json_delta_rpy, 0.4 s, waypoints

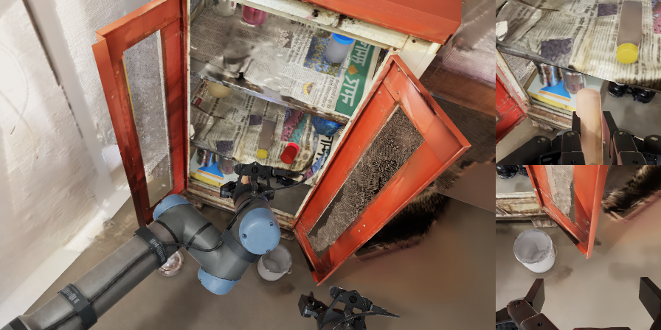R 315 -227 344, 62 -1 -79, -1 -100 0, 87. L 512 67 415, 70 25 -67, 34 -94 0, 22. Camera 13 10 1254, 55 7 -83, 31 -94 13

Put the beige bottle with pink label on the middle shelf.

{"right": {"grip": 1.00}, "left": {"position": {"x": 118.6, "y": 46.5, "z": -0.4}, "rotation": {"roll": -0.1, "pitch": 0.1, "yaw": 1.5}, "grip": 0.01}}
